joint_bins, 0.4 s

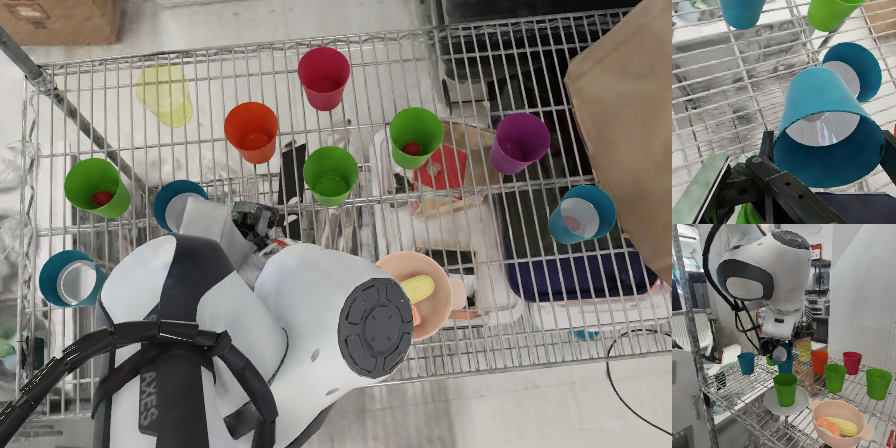R joints 2 35 6 -110 64 157 53, 686 117 148, 35 45 -82, 92 -31 22, 75. Camera 531 -2 855, 25 -2 -97, -8 -100 0

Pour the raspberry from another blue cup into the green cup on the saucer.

104 132 144 128 170 115 82 99
